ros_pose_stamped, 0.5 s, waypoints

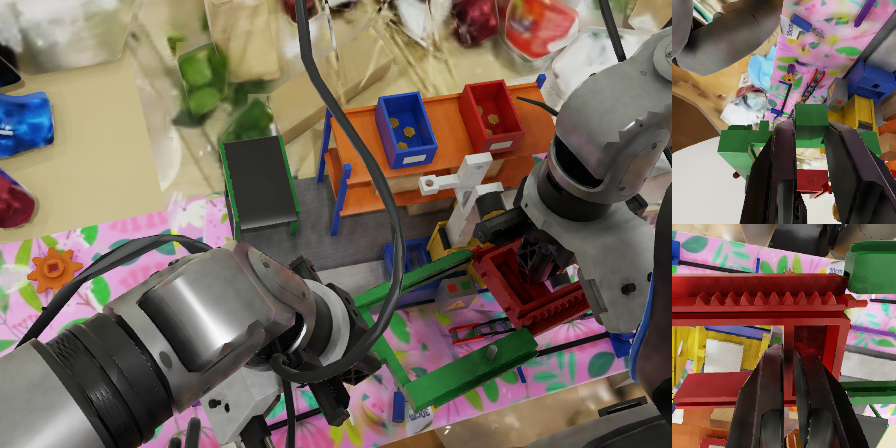R 183 -67 189, -15 -1 -99, -17 99 1, 5. L 158 78 177, -4 -51 -86, 97 18 -15, 16. Camera 20 194 715, 40 -21 -89, -28 -95 10
right_pose: {position: {x: 0.1834, y: -0.0666, z: 0.1885}, orientation: {x: 0.086, y: -0.993, z: -0.001, w: 0.074}}
right_gripper: {position: 0.0050}
left_pose: {position: {x: 0.1580, y: 0.0782, z: 0.1772}, orientation: {x: 0.602, y: 0.753, z: -0.221, w: 0.150}}
left_gripper: {position: 0.0158}

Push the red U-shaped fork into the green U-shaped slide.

right_pose: {position: {x: 0.1830, y: -0.0618, z: 0.1882}, orientation: {x: 0.087, y: -0.993, z: -0.003, w: 0.077}}
right_gripper: {position: 0.0000}
left_pose: {position: {x: 0.1578, y: 0.0791, z: 0.1766}, orientation: {x: 0.601, y: 0.754, z: -0.220, w: 0.147}}
left_gripper: {position: 0.0007}
